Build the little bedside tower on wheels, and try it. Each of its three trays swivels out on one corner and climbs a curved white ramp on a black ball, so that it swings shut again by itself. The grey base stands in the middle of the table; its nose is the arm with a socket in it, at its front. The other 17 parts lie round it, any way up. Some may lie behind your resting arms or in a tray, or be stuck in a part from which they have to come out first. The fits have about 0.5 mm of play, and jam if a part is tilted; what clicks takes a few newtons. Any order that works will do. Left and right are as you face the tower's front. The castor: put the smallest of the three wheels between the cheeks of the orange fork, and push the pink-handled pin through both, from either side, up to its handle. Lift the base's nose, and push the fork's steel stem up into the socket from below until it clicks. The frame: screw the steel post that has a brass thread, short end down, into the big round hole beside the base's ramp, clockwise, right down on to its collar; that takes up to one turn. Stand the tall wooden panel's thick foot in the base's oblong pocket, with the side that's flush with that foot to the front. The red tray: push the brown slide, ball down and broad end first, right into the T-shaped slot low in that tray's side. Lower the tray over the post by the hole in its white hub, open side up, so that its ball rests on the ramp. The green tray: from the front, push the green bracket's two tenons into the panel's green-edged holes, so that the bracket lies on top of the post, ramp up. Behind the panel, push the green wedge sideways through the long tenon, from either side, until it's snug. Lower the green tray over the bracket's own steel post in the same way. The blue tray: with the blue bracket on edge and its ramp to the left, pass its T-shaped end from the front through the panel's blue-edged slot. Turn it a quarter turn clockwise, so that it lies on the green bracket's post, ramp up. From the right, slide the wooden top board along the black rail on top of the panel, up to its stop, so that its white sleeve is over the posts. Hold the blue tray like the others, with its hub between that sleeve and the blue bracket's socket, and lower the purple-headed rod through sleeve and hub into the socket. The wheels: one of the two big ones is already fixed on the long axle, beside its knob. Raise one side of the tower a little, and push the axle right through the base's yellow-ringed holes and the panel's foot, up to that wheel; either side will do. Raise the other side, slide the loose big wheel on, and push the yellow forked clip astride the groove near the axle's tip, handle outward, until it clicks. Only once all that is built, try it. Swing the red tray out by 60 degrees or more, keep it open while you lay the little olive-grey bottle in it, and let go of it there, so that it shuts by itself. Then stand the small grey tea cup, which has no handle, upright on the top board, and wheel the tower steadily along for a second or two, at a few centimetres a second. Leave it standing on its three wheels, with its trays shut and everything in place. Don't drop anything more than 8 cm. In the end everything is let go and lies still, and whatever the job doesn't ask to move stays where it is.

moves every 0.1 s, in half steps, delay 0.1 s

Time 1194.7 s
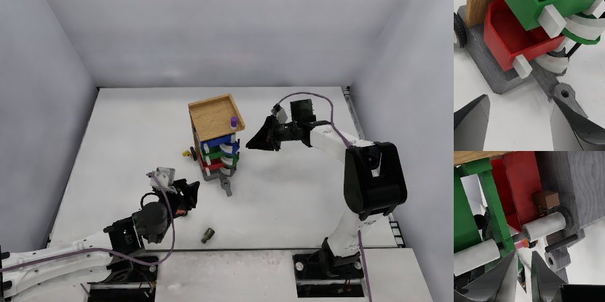C558 R519682371415547523547588496011 L475674335534515593591471471044

R486500453494454525500 L474484518507476487500
R490498455489466521500 L478492515504480492500
R489494457485474517500 L481496512503484495500
R487494461483482514500 L483500511502484496500
R484496464480484510500 L484500512502486496500
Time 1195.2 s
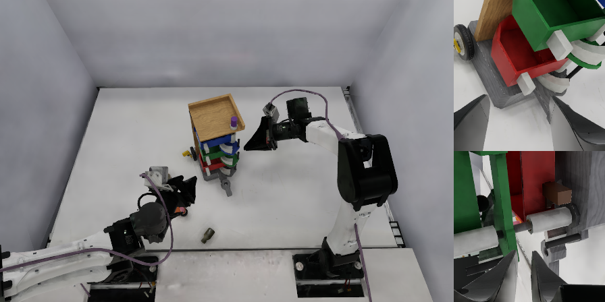C558 R517682369408538509539591513011 L473671337527510596591464478044

R480498465479486509500 L484498512502486496500
R478498466479486509500 L486498511503486498500
R485500471479490509500 L485498510503486498500
R492500473478492507500 L486498511503486498500
R496502475477492506500 L484498512503486498500
